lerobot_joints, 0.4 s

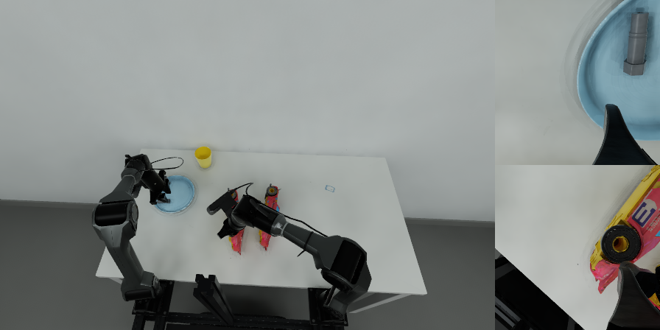R joints 61 98 -83 -4 65 15, 200 27 193, 21 19 -96, 71 -71 2, 20. L joints 10 111 -78 -12 66 -75, 356 323 79, -3 -19 -98, 100 -1 -3, 35. Camera -134 -39 1023, 57 3 -82, 5 -100 -1
{"right_j1.pos": 61.0, "right_j2.pos": 97.9, "right_j3.pos": -83.0, "right_j4.pos": -4.4, "right_j5.pos": 64.6, "right_j6.pos": 15.0, "right_grip.pos": 20, "left_j1.pos": 10.2, "left_j2.pos": 110.8, "left_j3.pos": -77.9, "left_j4.pos": -11.8, "left_j5.pos": 66.0, "left_j6.pos": -74.6, "left_grip.pos": 35}

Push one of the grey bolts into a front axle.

{"right_j1.pos": 60.9, "right_j2.pos": 98.5, "right_j3.pos": -83.2, "right_j4.pos": -3.6, "right_j5.pos": 64.6, "right_j6.pos": 14.6, "right_grip.pos": 8, "left_j1.pos": 11.8, "left_j2.pos": 113.8, "left_j3.pos": -80.2, "left_j4.pos": -8.3, "left_j5.pos": 65.7, "left_j6.pos": -78.8, "left_grip.pos": 36}
